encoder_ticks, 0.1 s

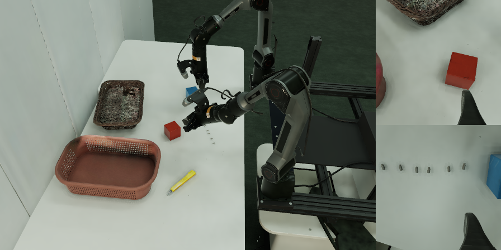R joints 25 98 -59 -1 59 2, 264 -191 119, -7 -1 -100, 38 -92 -1, 28. L joints -41 89 -30 -8 -16 4, 287 67 153, 60 -49 -63, -60 -80 5, 39. Camera 215 966 968, 6 -73 -69, -100 -9 1
2334,3161,1374,2032,2715,2076,28,1580,3056,1712,1956,1862,2089,39

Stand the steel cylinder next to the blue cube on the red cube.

2340,3212,1351,2025,2704,2091,28,1555,3136,1723,1926,1702,2104,38
